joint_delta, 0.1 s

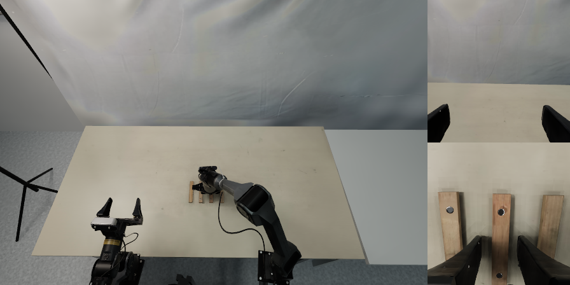R joints 44 123 -79 -9 46 48, 315 -28 13, 12 -2 -99, 1 -100 2, 41. L joints -3 0 0 3 5 -4, 186 290 236, 100 -3 -2, -3 -100 1, 100. Camera -99 -50 1043, 56 1 -83, 0 -100 -1

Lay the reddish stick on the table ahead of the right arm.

R500499502500497500497
